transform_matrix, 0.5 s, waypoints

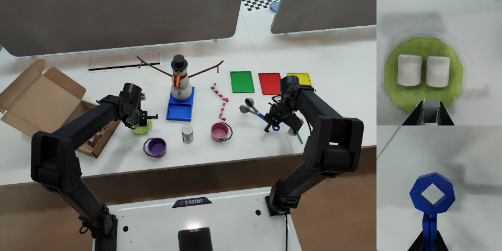R 321 -355 54, 22 6 -97, -70 70 -11, 11. L 371 169 65, 33 -7 -94, -14 -99 2, 14. Camera -101 5 824, 49 -3 -87, -11 -99 -2
right matrix: -0.677 -0.704 0.215 0.321 -0.710 0.702 0.063 -0.355 -0.195 -0.110 -0.975 0.054; gripper: 0.011
left matrix: 0.933 -0.138 0.331 0.371 -0.123 -0.990 -0.068 0.169 0.337 0.023 -0.941 0.065; gripper: 0.014

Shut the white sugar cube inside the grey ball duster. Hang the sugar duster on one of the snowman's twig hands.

right matrix: -0.384 -0.559 0.735 0.360 -0.769 0.634 0.080 -0.255 -0.510 -0.535 -0.674 0.111; gripper: 0.000
left matrix: 0.647 -0.658 0.385 0.379 -0.482 -0.744 -0.462 0.095 0.590 0.114 -0.799 0.161; gripper: 0.000
